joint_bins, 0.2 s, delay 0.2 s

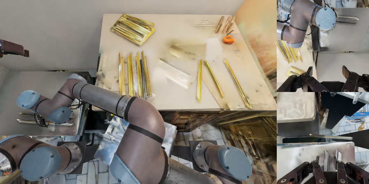R joints 155 -28 44 -105 -90 -21, 237 442 6, 0 0 -100, -100 5 0, 44. L joints 73 -126 112 -101 -82 -15, 369 447 423, 46 0 -89, -1 100 0, 88. Camera 72 9 764, 40 -2 -92, -1 -100 1

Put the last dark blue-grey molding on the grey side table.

128 128 128 128 128 128 132 128 128 128 128 128 128 255
